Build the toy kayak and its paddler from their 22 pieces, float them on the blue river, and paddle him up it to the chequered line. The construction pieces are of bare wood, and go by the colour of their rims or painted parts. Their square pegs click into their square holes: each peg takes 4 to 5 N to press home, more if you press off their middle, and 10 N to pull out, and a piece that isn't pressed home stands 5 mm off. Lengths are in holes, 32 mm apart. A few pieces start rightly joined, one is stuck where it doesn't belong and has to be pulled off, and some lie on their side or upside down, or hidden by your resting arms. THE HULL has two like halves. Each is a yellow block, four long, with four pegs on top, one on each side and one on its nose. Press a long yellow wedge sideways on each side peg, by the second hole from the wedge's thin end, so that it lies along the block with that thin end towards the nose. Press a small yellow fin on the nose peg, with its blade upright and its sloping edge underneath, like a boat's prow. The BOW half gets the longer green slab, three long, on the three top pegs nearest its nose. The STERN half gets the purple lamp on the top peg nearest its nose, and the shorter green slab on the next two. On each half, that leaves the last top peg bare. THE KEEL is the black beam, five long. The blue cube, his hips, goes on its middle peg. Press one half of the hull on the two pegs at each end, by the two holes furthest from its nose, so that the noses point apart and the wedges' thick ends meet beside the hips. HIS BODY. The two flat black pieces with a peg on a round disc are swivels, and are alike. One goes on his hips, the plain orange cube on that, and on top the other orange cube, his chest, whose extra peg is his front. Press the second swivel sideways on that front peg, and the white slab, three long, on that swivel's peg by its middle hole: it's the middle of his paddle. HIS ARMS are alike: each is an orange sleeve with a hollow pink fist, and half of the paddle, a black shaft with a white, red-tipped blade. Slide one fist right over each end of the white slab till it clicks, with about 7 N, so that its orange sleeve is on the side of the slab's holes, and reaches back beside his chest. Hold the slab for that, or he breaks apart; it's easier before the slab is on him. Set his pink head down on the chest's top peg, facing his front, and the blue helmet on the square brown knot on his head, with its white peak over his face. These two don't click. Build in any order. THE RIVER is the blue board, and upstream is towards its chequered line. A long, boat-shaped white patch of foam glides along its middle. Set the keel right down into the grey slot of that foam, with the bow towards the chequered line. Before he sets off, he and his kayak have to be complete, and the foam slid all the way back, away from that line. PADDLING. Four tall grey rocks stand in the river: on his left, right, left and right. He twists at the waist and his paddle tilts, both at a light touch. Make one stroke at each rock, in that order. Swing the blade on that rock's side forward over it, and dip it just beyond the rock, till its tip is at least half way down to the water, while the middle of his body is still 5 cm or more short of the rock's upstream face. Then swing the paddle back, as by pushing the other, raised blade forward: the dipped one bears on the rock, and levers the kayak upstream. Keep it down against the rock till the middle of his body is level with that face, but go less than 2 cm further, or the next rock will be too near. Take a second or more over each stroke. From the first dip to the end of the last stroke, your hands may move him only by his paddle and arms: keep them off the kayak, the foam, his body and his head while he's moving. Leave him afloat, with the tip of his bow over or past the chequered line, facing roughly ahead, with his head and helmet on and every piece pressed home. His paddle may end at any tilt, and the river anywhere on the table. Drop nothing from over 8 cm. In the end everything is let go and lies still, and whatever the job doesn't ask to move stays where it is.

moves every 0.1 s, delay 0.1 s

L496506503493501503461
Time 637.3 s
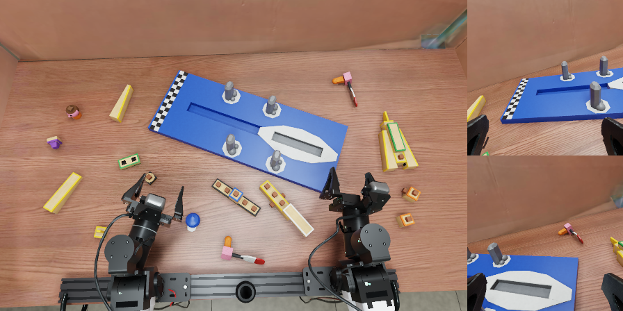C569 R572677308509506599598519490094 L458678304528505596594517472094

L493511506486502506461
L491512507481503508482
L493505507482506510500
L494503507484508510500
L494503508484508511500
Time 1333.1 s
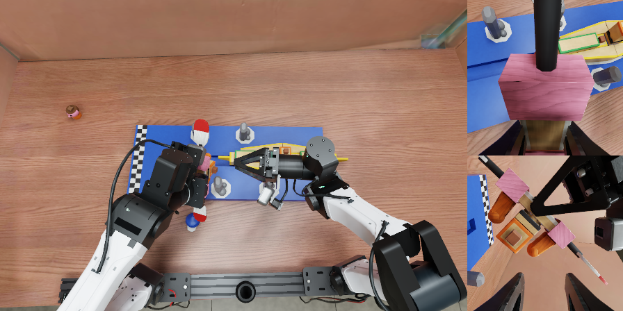C569 R503670309401511508489401501035 L480675305535574557593479471031

R503499500475507495500 L494499493514498483490
R501495501477507495500 L493499494513497482490
R501493502477507495500 L492500495513497481490
R500492504485506497500 L496502494507499487490
R500492506493505499500 L500504494501501493490
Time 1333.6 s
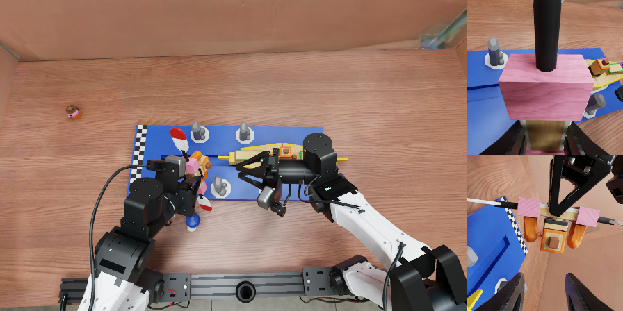C569 R504671306402520508483406529035 L477673304544552573589466470031

R495495507495504499500 L503501496500502496490
R492498507494504499500 L502503498
R490499507494504498500 L501503498
R490502508494504498500 L500503498
R491502510494505498500 L500503498
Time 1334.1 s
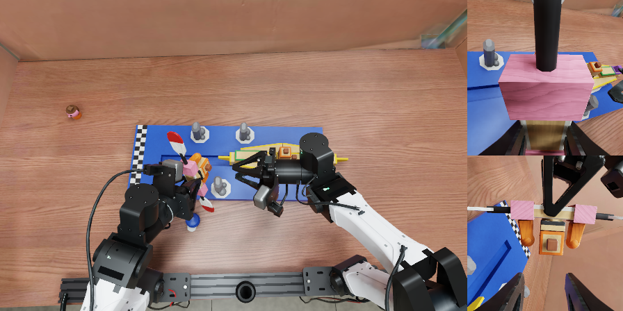C569 R501670306402521508483407531035 L477673303546551572588464469031

R491503510494505498500 L501503498
R491501510495505498500 L501502498
R493500510496504499500 L501502498500501500490
R496500510497504499500 L501502499
R498500510497504499500 L501502499
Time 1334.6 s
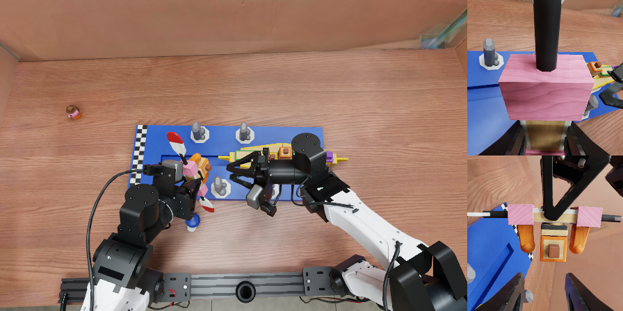C569 R498671306403522508482408535035 L477673303546551572588464469031

R498499509497504499500 L500502499
R499499509497504499500 L500502499
R499499508497503499500 L501502499
R499499508498503499500 L501502499
R499499508498503499500 L501502499
R499500508498503499500 L501502499
R499500508498503499500 L501502499
R499500508497503499500 L500502499
R499500508497503499500 L500502499
R499500508498503499500 L501502499
R499499508498503499500 L501502498
R499499508498503499500 L501502499
R499499508498503499500 L501502499
R499499508498503499500 L501502499
R499499508498503499500 L500502499
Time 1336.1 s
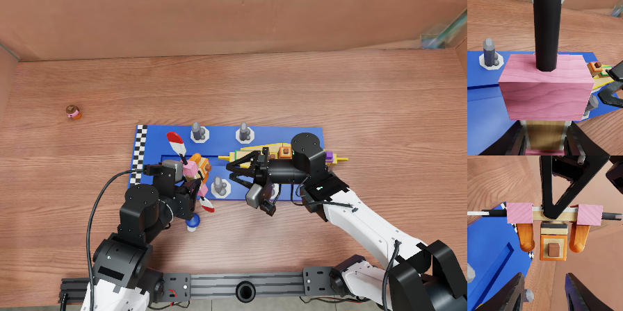C569 R498670307403522508482408535035 L477673303546551572588464469031

R499501506497503499500 L500502499
R500502504497502499500 L501502499
R500502502 L501502499
L501502499
L501502499
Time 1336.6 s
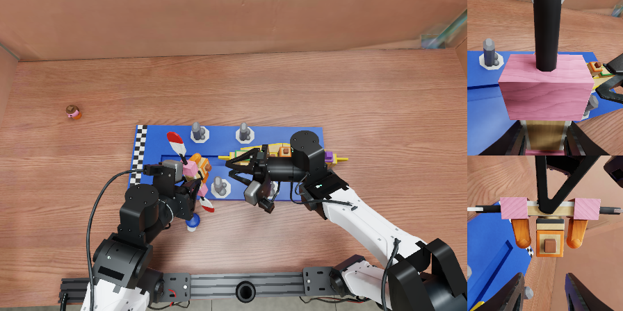C569 R498671308403523510482409537035 L477673303546551572588464469031

L501502499
L500502499
L500502499
L501502499
L501502498
R494500500 L501502499
R489501501 L500502499
R484501501500499501500 L500502499
R483500502 L501502499
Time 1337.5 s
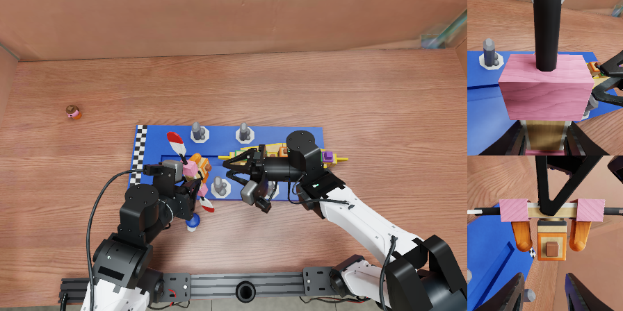C569 R494671308403523509482409538035 L477673303546551572588464469031

R485500501500499501500 L501502499
R487499501 L501502499
R489499502 L501502499
R493498502 L500502499
R493498502 L500502499
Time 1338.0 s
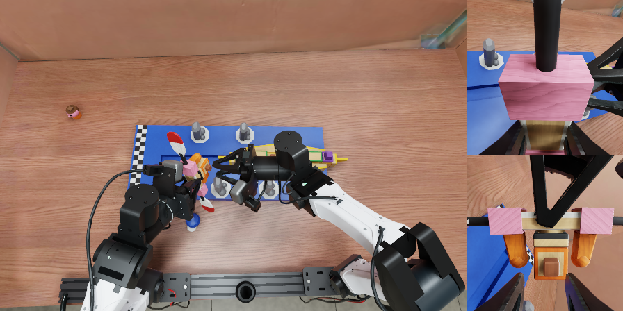C569 R489672308403523508481410539035 L477673303546551572588464469031

R492498501501499501500 L501502499
R491498501 L501502499
R491499501 L500502499
R494498500 L501502499
R497498500 L501502499
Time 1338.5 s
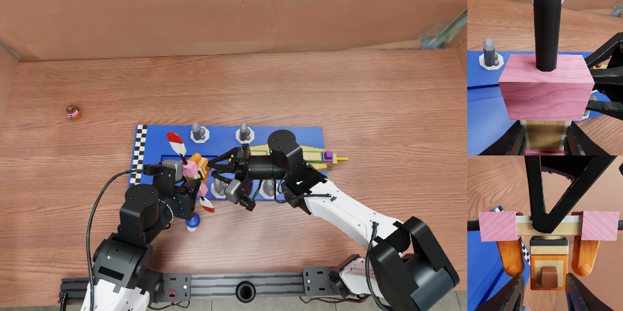C569 R486672308403523507481410539035 L477673303546551572588464469031

R499498501 L501502499
R499498501 L500502499
R499498500 L501502499
R499497500 L501502499
R499497500 L501502499
R499497500 L500502499
R499497500 L500502499
R499497500 L501502499
R499498500 L501502498
L501502499
L501502499
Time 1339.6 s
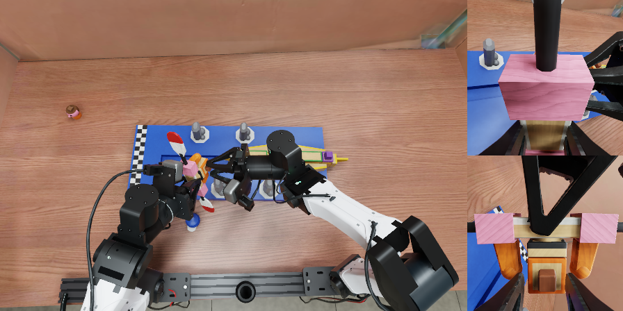C569 R486672309403523507482409538035 L477673303546551572588464469031

L501502499
L500502499
L500502499
L501502499
L501502499
L500502499
L500502499
L501502498
L501502499
L501502499
L501502499
L501502499
R500500500500500500465 L501502499
R500500500500500500465
R500500500500500500488
R500500500500500500488
